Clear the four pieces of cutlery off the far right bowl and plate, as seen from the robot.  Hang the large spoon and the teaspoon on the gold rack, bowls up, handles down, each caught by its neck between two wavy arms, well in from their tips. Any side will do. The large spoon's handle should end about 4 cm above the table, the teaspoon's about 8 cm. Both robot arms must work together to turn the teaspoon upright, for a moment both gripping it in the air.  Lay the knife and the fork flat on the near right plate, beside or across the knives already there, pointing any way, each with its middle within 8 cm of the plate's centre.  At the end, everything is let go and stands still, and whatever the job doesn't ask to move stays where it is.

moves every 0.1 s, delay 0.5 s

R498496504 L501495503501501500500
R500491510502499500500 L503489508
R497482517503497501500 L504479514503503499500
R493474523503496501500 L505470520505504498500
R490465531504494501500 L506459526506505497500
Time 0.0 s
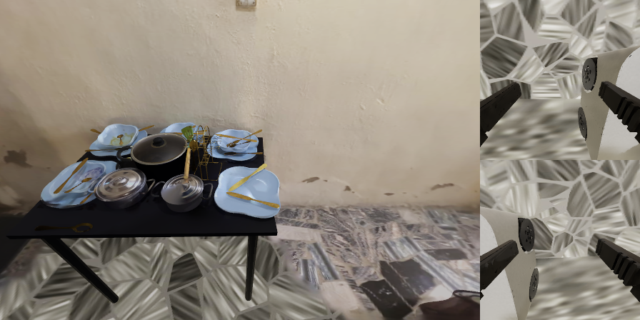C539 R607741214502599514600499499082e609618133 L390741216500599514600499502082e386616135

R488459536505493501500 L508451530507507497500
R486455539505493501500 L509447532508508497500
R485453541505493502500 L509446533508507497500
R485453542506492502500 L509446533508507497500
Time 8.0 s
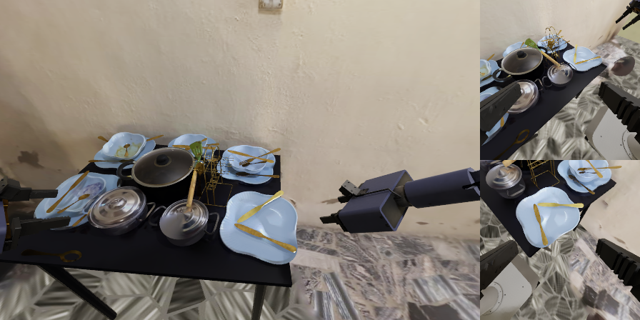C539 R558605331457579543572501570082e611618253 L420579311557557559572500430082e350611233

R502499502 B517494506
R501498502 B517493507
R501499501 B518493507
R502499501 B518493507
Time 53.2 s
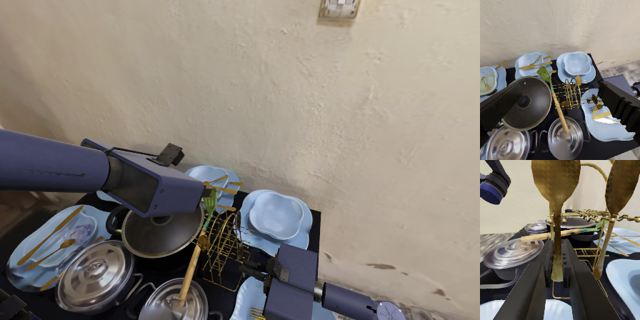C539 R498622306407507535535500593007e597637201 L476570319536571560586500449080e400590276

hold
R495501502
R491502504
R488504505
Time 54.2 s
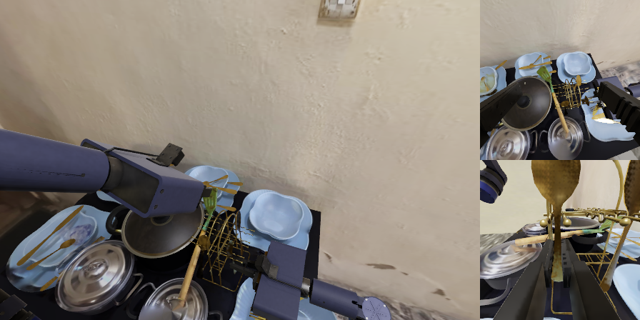C539 R492624309407507535535501593007e593637203 L476570319536571560586500449080e400590276

hold
hold
hold
R504500498
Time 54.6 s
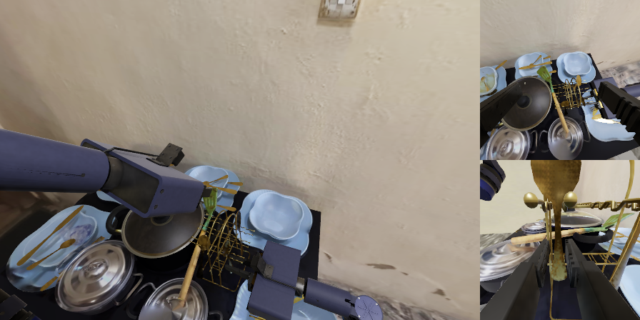C539 R491626309407507535535500594023e591636204 L476570319536571560586500449080e400590276

R509499497
R518497494
R525497490
R531489488500500500525
R534480487500500500525
R533477488500500500537
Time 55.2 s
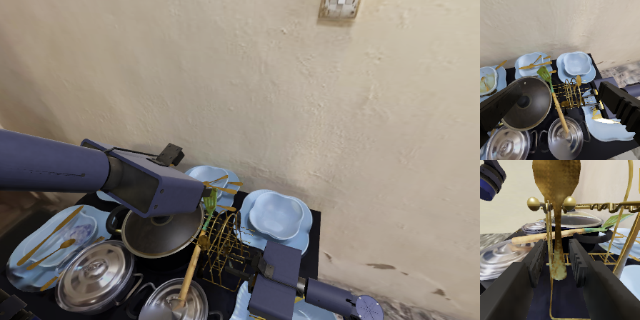C539 R493625309406507535535500594023e594637203 L476570319536571560586500449080e400590276

R530477488500500500525
R521483492501500499521
R513490495501500499510
R506496498
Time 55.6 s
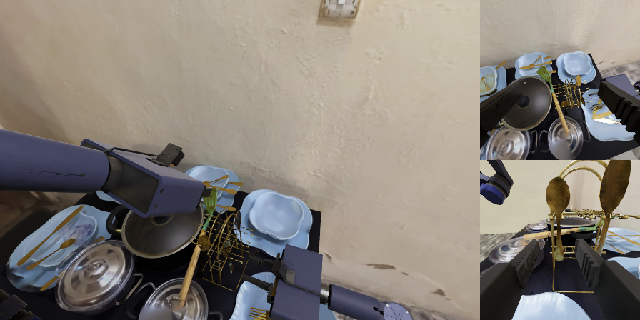C539 R506620304406507535535500594048e602637199 L476570319536571560586500449080e400590276

hold
hold
hold
hold
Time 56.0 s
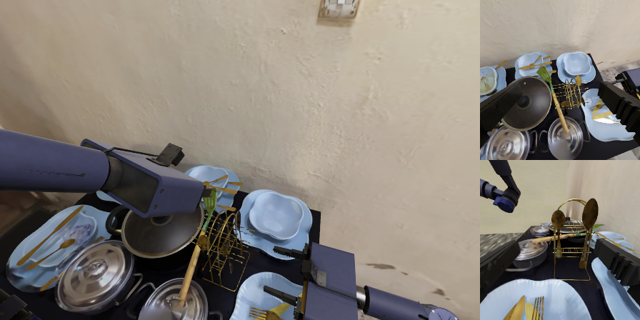C539 R515612300407507535535500594081e609637197 L476570319536571560586500449080e400590276

hold
hold
hold
hold
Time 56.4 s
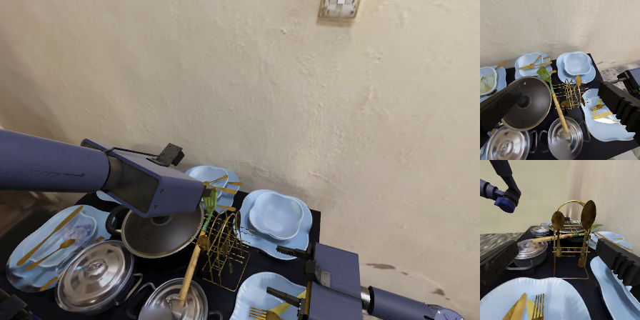C539 R516612300407507535535499594081e610637197 L476570319536571560586500449080e400590276

hold
hold
hold
hold
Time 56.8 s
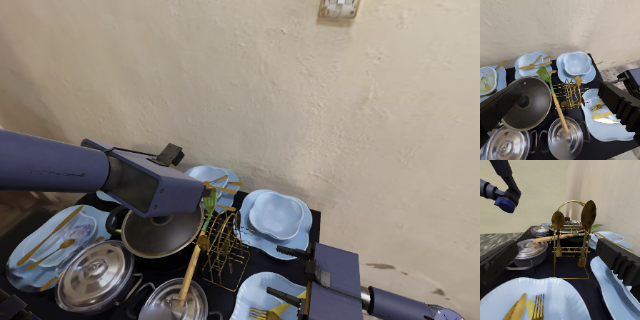C539 R516612300407507535535499594081e610637197 L476570319536571560586500449080e400590276

hold
hold
hold
hold
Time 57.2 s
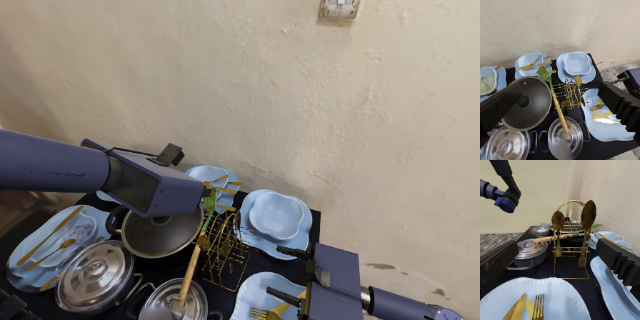C539 R516612300407507535535499594081e610637197 L476570319536571560586500449080e400590276

done
